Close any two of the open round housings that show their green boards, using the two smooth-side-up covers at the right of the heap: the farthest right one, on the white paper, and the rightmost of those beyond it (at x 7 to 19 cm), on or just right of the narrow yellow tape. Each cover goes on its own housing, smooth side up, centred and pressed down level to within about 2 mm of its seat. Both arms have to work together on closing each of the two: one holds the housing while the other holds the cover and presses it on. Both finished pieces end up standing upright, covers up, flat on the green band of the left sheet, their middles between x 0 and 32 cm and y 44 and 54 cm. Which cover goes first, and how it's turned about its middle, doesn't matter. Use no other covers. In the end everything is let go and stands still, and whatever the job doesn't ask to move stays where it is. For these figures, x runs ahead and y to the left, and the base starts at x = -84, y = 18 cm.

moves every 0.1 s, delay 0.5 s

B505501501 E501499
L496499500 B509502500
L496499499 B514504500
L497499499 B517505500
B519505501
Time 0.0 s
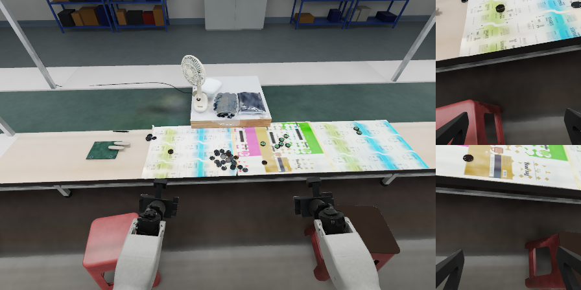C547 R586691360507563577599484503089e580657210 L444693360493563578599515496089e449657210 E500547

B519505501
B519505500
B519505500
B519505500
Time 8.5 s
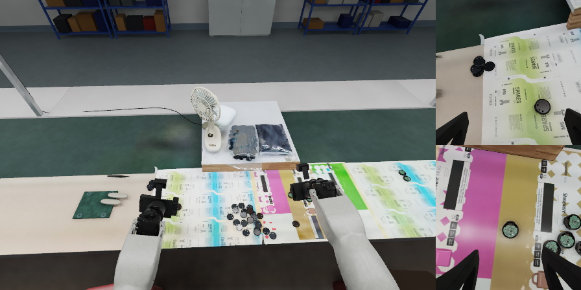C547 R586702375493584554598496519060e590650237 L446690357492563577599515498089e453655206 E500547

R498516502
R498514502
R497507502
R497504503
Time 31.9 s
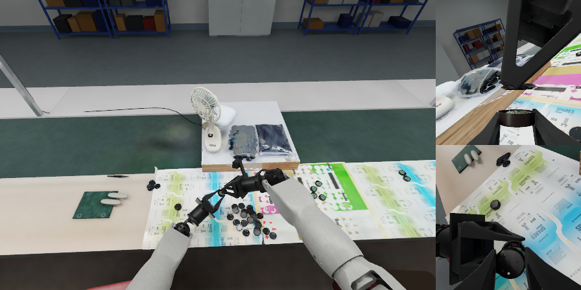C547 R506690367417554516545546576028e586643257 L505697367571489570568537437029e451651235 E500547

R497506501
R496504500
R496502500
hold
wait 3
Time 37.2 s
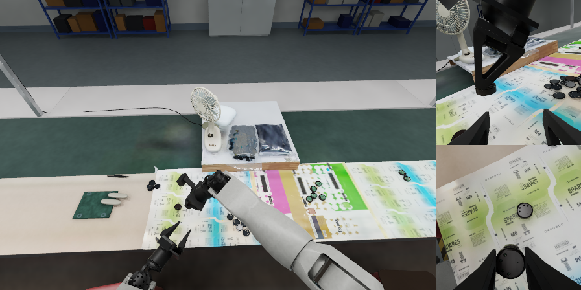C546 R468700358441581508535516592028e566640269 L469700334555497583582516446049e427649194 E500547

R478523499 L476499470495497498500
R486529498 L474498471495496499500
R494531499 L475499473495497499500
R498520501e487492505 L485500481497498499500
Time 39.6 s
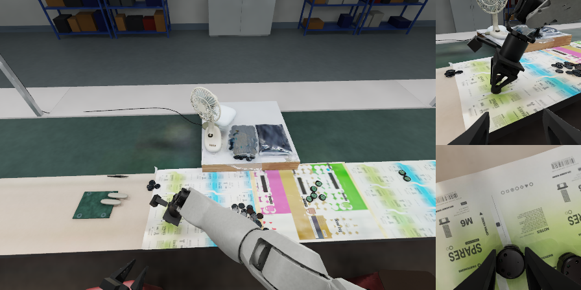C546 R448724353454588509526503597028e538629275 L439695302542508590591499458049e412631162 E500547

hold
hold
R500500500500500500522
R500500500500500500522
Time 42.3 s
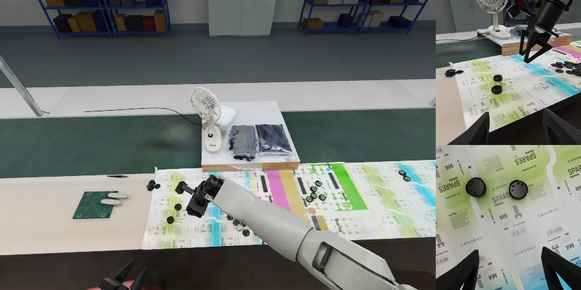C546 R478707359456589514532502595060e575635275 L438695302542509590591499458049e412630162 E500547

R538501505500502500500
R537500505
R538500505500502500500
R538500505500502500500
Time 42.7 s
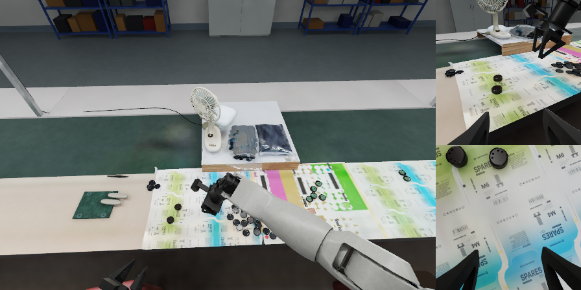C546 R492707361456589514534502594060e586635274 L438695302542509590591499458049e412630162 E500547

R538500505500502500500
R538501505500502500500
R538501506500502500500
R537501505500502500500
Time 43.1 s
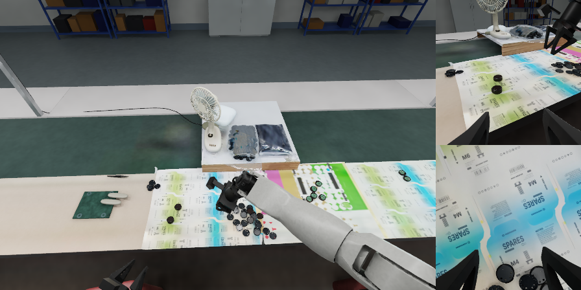C546 R506707363456589515536502593060e596634272 L438695302542509590591499458049e412630162 E500547

R537500505
R537499505500502500500
R538500505
R538500505500502500500
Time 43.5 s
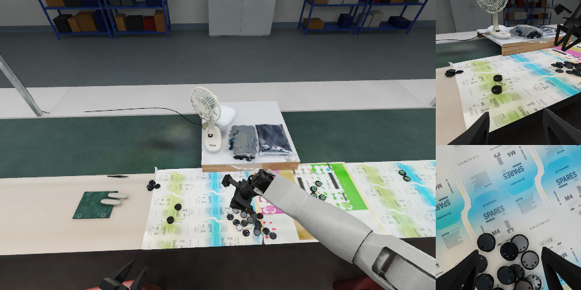C546 R521707366457589517539502592060e604632271 L438695302542509590591499458049e412630162 E500547

R538500505
R538500506500502500500
R538500506500502500500
R539500506501503500500
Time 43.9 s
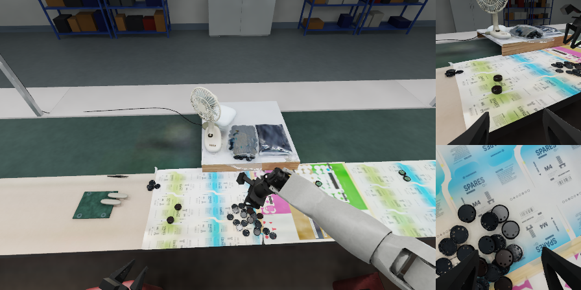C546 R535707368457589518541501591060e612630269 L438695302542509590591499458049e412630162 E500547

R539500505
R538501505500502499500
R538501505
R537499506500502500500
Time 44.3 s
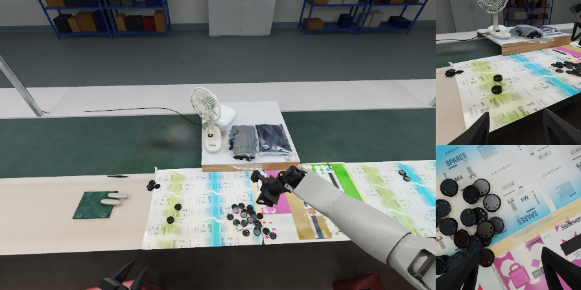C546 R546706370457588519542501591060e618628267 L438695302542509590591499458049e412630162 E500547

R538497508e509497495
R539497508501503500500e508497496
R538500507
R537504502499502499500
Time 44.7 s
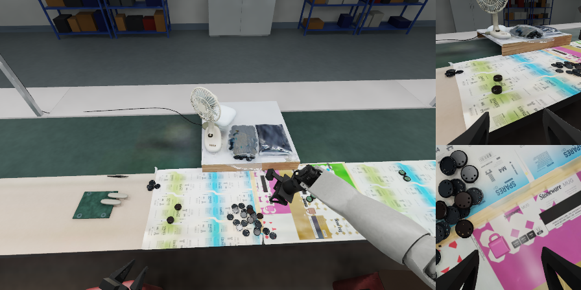C546 R561707372458589520545501590060e624626266 L438695302542509590591499458049e412630162 E500547

R538502504
R537499507500502500500
R537496509
R537498506500502500500
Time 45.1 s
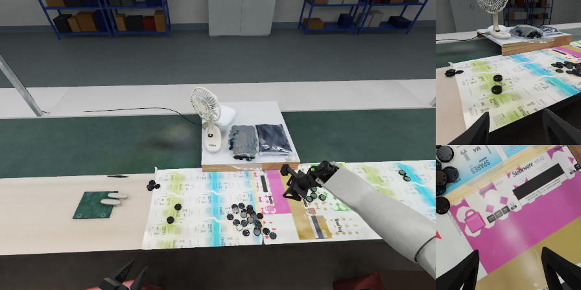C546 R577705376458588523548500588060e628623265 L438695302542509590591499458049e412630162 E500547

R538498507
R538497508501502500500
R538497508
R537497507501502500500
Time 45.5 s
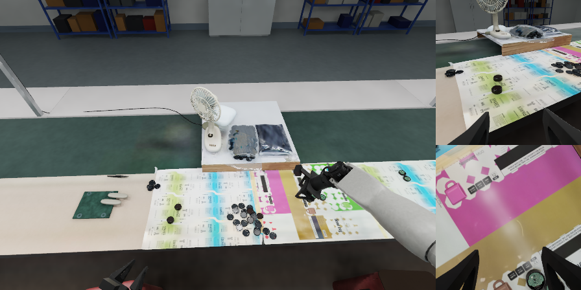C546 R591707377459588522549501587060e631621265 L438695302542509590591499458049e412630162 E500547

R536503508500503499500
R532508507
R519506505
R505511503
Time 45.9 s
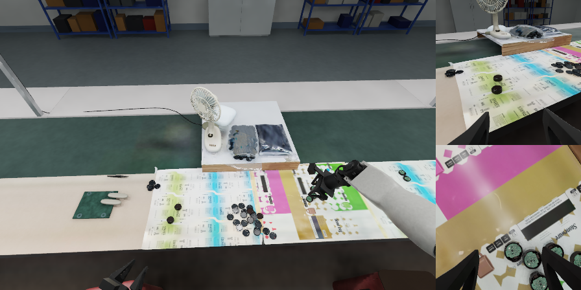C546 R606706379459588523551501586060e632619266 L438695302542509590591499458049e412630162 E500547

R499516502
R498519502
R500516501
R500508502
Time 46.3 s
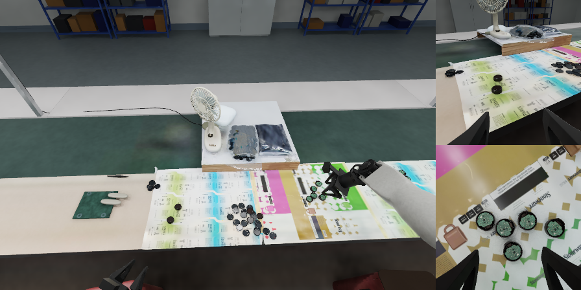C546 R621708382462589525555500584060e631617269 L438695302542509590591499458049e412630162 E500547

R498505502
R498506501
R499507501
R498508500
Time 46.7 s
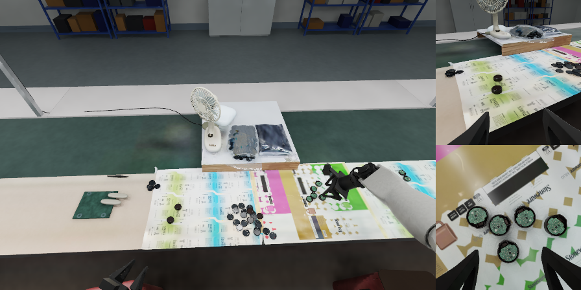C546 R621714382461588525554500584060e627618272 L438695302542509590591499458049e412630162 E500547

R497508501
R497507501
R498504501
R498502501
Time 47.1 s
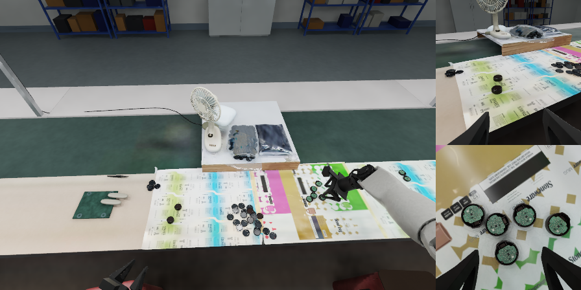C546 R621717382461588525554500584060e623619274 L438695302542509590591499458049e412630162 E500547

hold
hold
hold
hold
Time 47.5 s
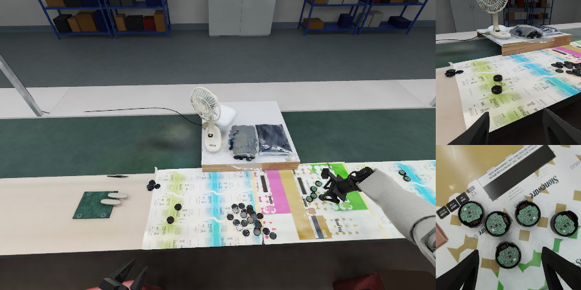C546 R621720382460588525554501584060e620619276 L438695302542509590591499458049e412630162 E500547

hold
hold
hold
hold
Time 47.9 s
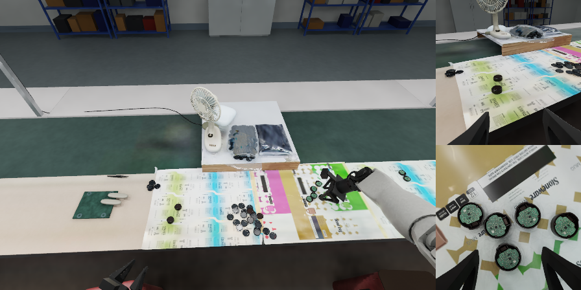C546 R621720382460588525554500584060e620619276 L438695302542509590591499458049e412630162 E500547

R501505498501500500500
R502509496
R502510495
R501510495
R500509497
R500509498
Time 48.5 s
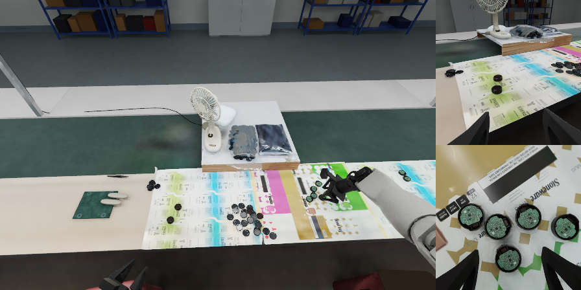C546 R621720383460588525553500585060e619620276 L438695302542509590591499458049e412630162 E500547

R499505500
R498503502
R500505502
R499503502
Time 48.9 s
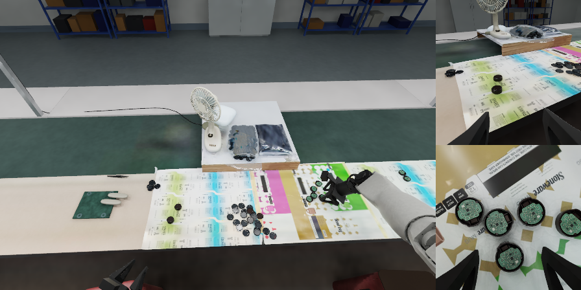C546 R621723381460588525553500585060e618620277 L438695302542509590591499458049e412630162 E500547

R497501501
hold
R501502498
R501502498
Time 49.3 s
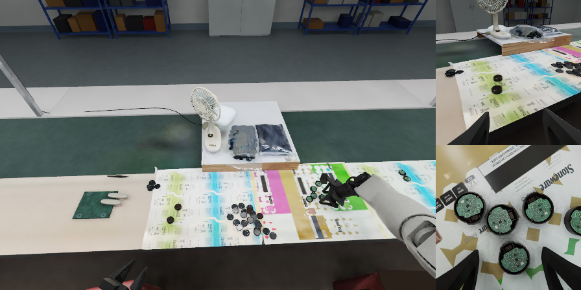C546 R622726380460588525553500585060e615621279 L438695302542509590591499458049e412630162 E500547

R501502499
hold
hold
hold
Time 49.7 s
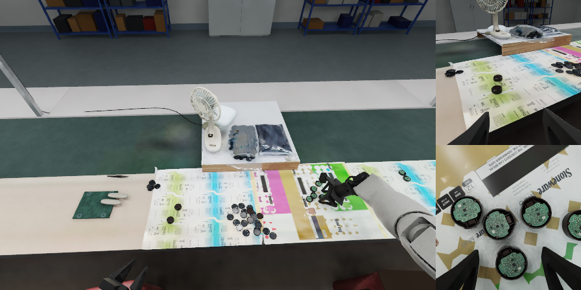C546 R621726381460588526553500585060e612620280 L438695302542509590591499458049e412630162 E500547

hold
R500499500500501500461
R500500500500501500461
R502501500501500500475
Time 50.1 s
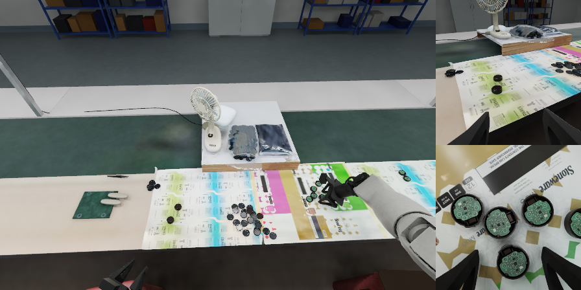C546 R621726381460588525553500585060e612620280 L438695302542509590591499458049e412630162 E500547

R500500499500500501492
R500500499499500500492
R500500499500500500492
R499488500500500501490 L506500506501500501500
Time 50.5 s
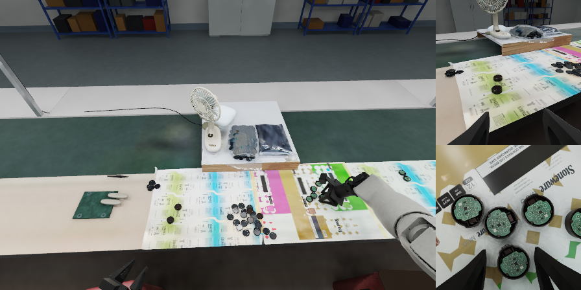C546 R621726381460588526554500584038e612620280 L438695302542509590591499458049e412630162 E500547

R501478498499501502490 L511500512502501501500
R505468498499501504490 L517500519503502501500
R508463500499501505490 L522499523504503501500
R501463500500501506490 L523499524504503502500
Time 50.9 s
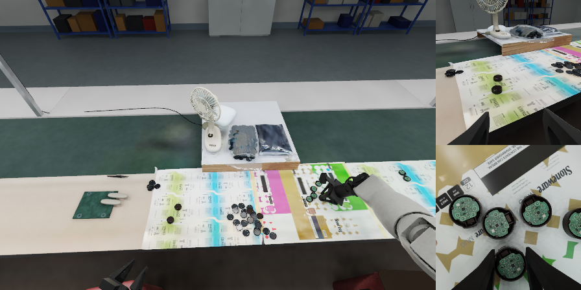C546 R621726381460588526554499584029e615620279 L438695302542509590591499458049e413631163 E500547

R492464500500500506490 L522499524504503502500
R480472497499500506490 L521500524504503501500
R472478497499500506490 L521500525504503501500
R465485496499500507490 L522500524504502502500
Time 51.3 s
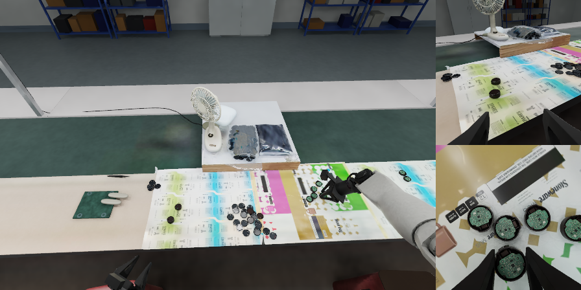C547 R620717378457587524554503584029e623619271 L442694303543507590590502456049e414632162 E500547

R464488496498500507490 L523498524505503502500
R464491496498500506490 L523499524505503501500
R462491497499500506490 L522499524504503501500
R461491498499500507490 L522498525504503501500
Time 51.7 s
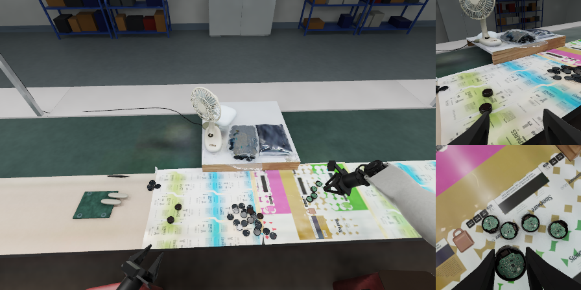C547 R615703378451584524555509583029e632617265 L451695313547505588588507452049e418638171 E500547

R460493498499500507490 L523498524504503501500
R461493498499501507490e490512495 L523499524504503501500
R461492498499501507490e489513495 L523499523505503502500
R460494496499500507490 L523499524505503502500
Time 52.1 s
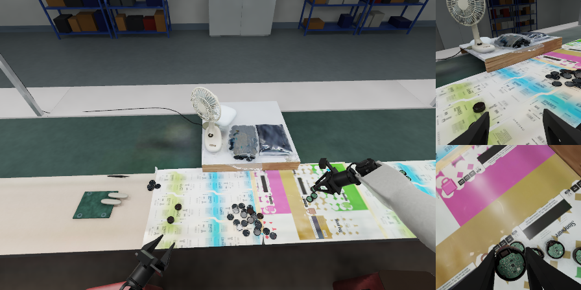C547 R602699376444580522555516582029e632618262 L459696321551502586585511449049e422643179 E500547

R460494496499500506490 L523498524504503501500
R459493496499500507490 L524498524504503501500
R460491497499501507490 L524498524504503501500
R462490499499501507490 L524498524504503501500
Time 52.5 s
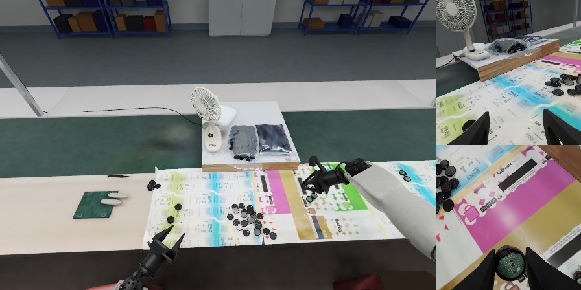C547 R588695376437575522555523581029e630622261 L468696330555499584583516446049e426647188 E500547

R461491498499500507490 L524498524505504501500
R461492498499500506490 L523498524505504502500
R460491497499501507490 L523498525504503502500
R460490497499501507490 L523497524504503501500
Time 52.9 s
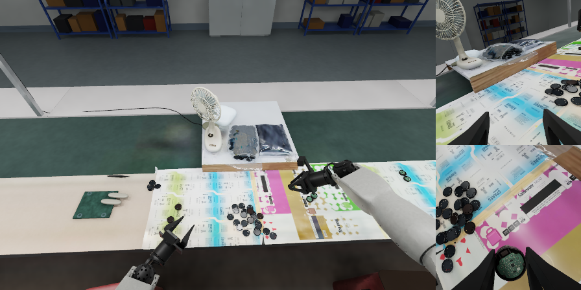C547 R575694374432571520553528580029e626625260 L475697337558497582580520444049e430650196 E500547

R461491497499501507490 L525498523504503501500
R461491497499500507490 L525499523504503502500
R460491498499500507490 L525498524504503501500
R460491498499501506490 L524497524504503501500
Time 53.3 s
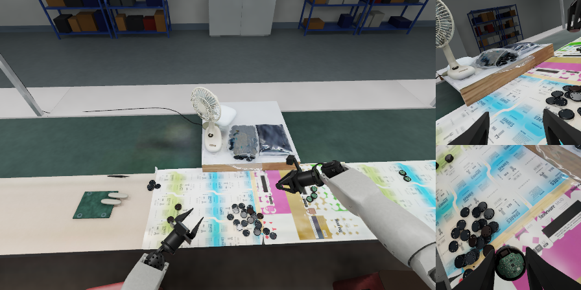C547 R559690373426564520551535578029e621629259 L484697347562494578577526441049e436652208 E500547

R460490498499501505490e478512498 L524496525505503501500
R460490497500500503490 L524497524505504501500
R460491496 L524498524504503501500
R460490497 L520496520503503501500
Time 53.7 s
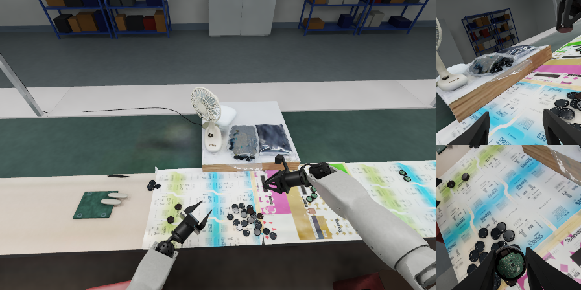C547 R547688371422559519549540577029e616632259 L491698354565493576574530439049e441653217 E500547

R461491497 L517496515503502501500
R460496496 L510497508
R462500496 L505499503
R474502496 L503499501
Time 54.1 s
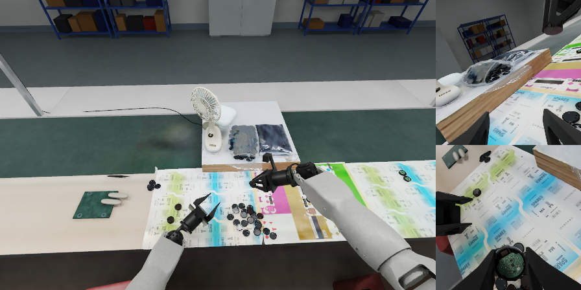C547 R531684371419555520549543576029e608636258 L500699364569490572570535438049e447652229 E500547

R481507497 L503500500
R486511498 L503500499
R487512499 L504499499
R486509498 L503499499
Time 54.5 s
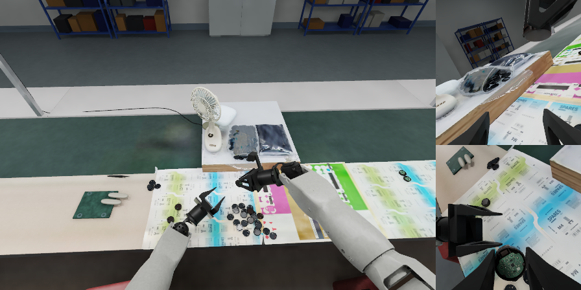C547 R519683370419555520549543576029e603638259 L504697368570489571569537438049e450651235 E500547

R489503499 L502499500
R492502500
R494504500
R495506500
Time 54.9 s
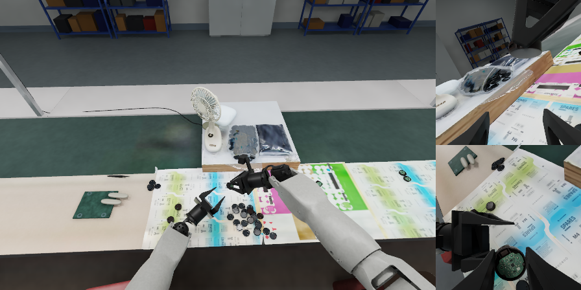C547 R511686369419555520548543576029e597640259 L504698368570489571569537438049e450651235 E500547

R495506500
R493505500
R492505499
R494502500
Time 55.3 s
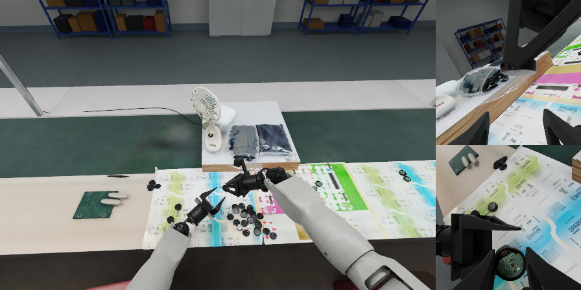C547 R508688368419555520548543576029e595640259 L504697368570489571569537438049e451651235 E500547

R496499501
R498499501
R499499501
R499498501
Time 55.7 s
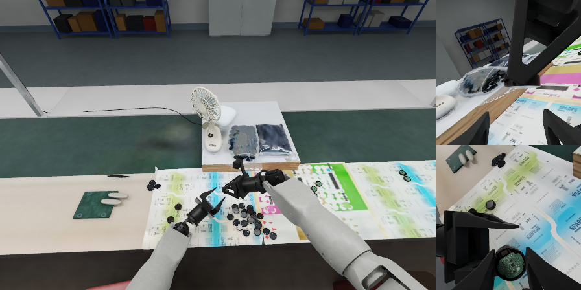C547 R506691367419555520548543576029e593641259 L504697368570489570569537438049e451651235 E500547

hold
hold
R496503501
R494506502
